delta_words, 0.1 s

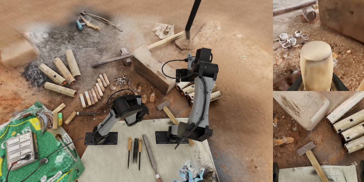R 272 662 430, 1 89 45, 100 0 -2, 98. L -9 973 451, -8 25 97, 100 2 8, 30. Camera 1064, 0 89 46, 100 0 0

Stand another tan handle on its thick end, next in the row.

R right 0 tipaway 0 L right 1 down 10 near 1 tipaway 0 close 15
